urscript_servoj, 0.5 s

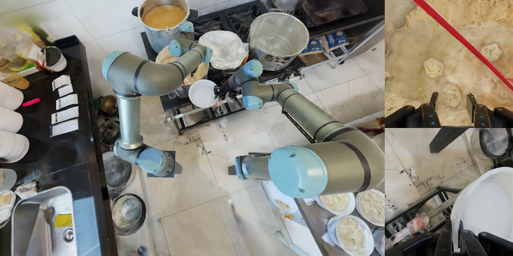R joints 97 -94 129 -133 -68 18, 388 -23 140, 7 39 -92, 14 91 40, 9. L joints 67 -55 85 -109 -96 14, 618 153 45, -22 -1 -98, 57 81 -14, 43. Camera -69 90 986, 29 3 -96, 3 -100 -3
servoj([1.6927, -1.6386, 2.2526, -2.3150, -1.1907, 0.3157]) # right
rq_move(229) # right
servoj([1.1625, -0.9586, 1.4832, -1.9047, -1.6823, 0.2421]) # left
rq_move(128) # left

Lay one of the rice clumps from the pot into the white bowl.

rq_move(230) # right
servoj([1.1597, -0.9412, 1.5139, -1.9482, -1.6831, 0.2392]) # left
rq_move(129) # left
